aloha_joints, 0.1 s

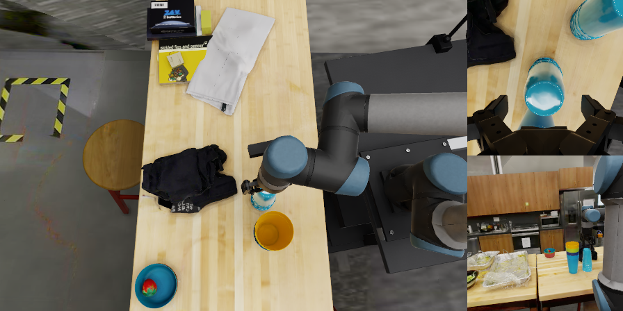R joints -203 -91 115 -114 -90 65, 469 -50 188, 0 0 -100, -100 -4 0, 84. Camera 591 101 1026, -5 -29 -96, -98 18 0
[-3.539, -1.583, 2.007, -1.998, -1.568, 1.135, 0.99]

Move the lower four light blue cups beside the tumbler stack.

[-3.541, -1.614, 1.923, -1.882, -1.568, 1.133, 0.99]
